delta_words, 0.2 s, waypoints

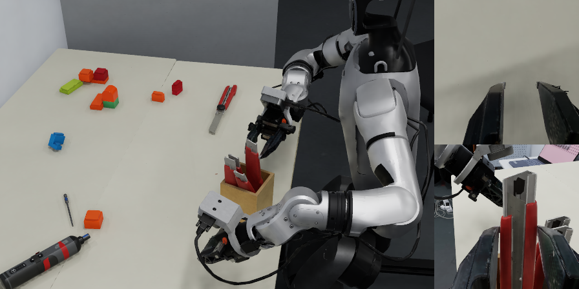R 70 650 877, -49 16 -86, -87 -3 49, 26. L -20 744 709, -65 69 33, 44 -1 90, 24. Camera 819, 0 59 81, 100 0 0

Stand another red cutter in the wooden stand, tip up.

R right 5 down 20 near 2 tipaway 1 ccw 1 tipleft 1 close 17 L tipaway 0 open 1
